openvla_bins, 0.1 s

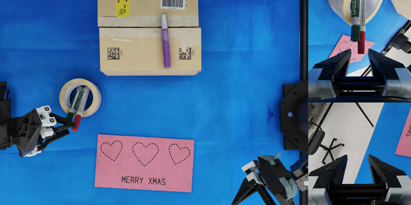R 193 247 672, -72 62 32, -36 -72 59, 40. L -215 61 738, 69 -12 71, 54 -57 -62, 31. Camera 851, 2 -3 -100

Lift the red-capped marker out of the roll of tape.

128 128 128 128 128 128 185 130 127 130 129 128 128 136
